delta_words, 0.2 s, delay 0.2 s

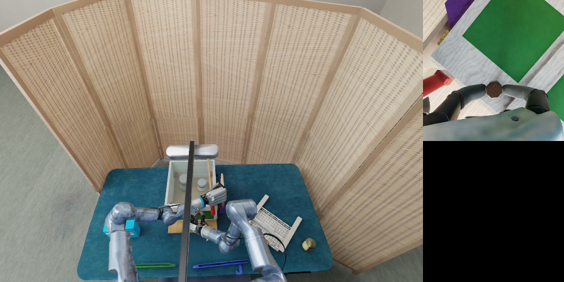R -60 1114 518, 19 19 96, -76 64 2, 20, tips 8 104 110, -1 121 141, -13 85 74, -31 81 76, -47 82 64. L 41 996 593, 4 55 83, 100 -8 1, 35, tips -13 90 117, 2 120 147, 13 71 73, 29 75 69, 47 77 66. Camera 1283, 1 73 69, 100 -1 0

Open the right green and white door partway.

R right 9 near 20 tipnear 1 ccw 11 close 18i500501500 L left 58 down 9 near 26 tipnear 1 tipright 1 open 6i500500500
